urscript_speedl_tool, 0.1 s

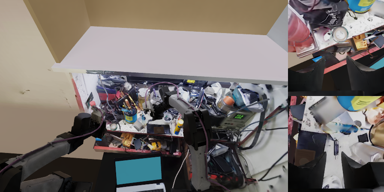R 78 762 500, -63 77 -2, -17 -11 98, 31. L -226 735 398, 36 61 71, 90 -2 -43, 45. Camera 823, 2 74 67, 100 -3 0

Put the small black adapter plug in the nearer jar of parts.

speedl(in_tool([-0.026, 0.004, 0.032, 0.00, 0.00, 0.00]), a=5) # right
rq_move(164) # right
speedl(in_tool([0.000, 0.000, 0.000, 0.00, 0.00, 0.00]), a=5) # left
rq_move(127) # left
